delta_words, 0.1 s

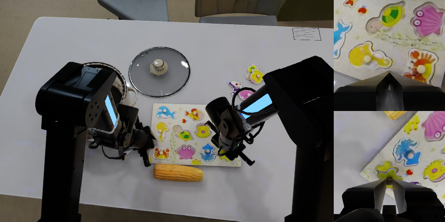R 139 798 271, 7 99 8, -65 -1 76, 10. L -87 830 315, 46 86 23, 25 12 -96, 0. Camera 850, -5 89 46, 100 6 0

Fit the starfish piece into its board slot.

R left 4 down 15 near 3 ccw 3 tipleft 1 close 10 L left 11 down 10 near 11 tipnear 3 ccw 1 tipleft 3
